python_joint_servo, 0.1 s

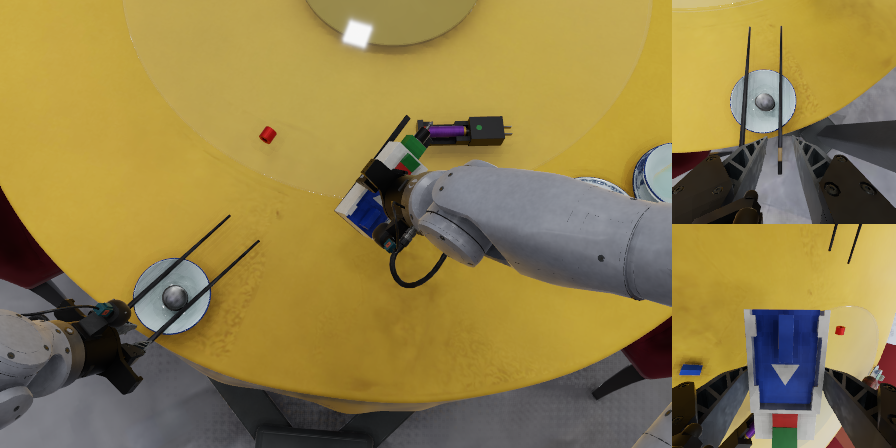R joints 12 -52 -50 -102 -2 8 15, 454 -86 113, 40 37 -84, 41 75 53, 62. L joints 1 10 44 -137 -61 39 7, 220 234 98, 28 -24 -93, -64 -77 0, 29. Camera 130 -48 940, 31 3 -95, 8 -100 0
right.servo_j([0.203, -0.903, -0.873, -1.780, -0.043, 0.135, 0.262])
right.gripper.move(0.062)
left.servo_j([0.018, 0.182, 0.772, -2.395, -1.070, 0.673, 0.121])
left.gripper.move(0.029)

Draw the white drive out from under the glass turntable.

right.servo_j([0.181, -0.988, -0.842, -1.794, 0.166, 0.286, 0.283])
right.gripper.move(0.050)
left.gripper.move(0.030)
